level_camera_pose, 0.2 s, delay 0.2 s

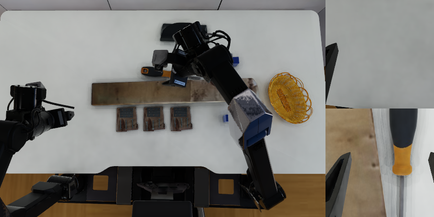R 10 746 224, -55 83 7, 13 0 99, 69. L -324 720 79, -4 97 25, 98 0 18, 94. Camera 840, 0 99 14, 100 0 0
R502686306445583507513500599069 L419680270496597525598500518094

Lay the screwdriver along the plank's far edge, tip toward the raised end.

R505675298444583508514499599097 L419680270496597525598500518095
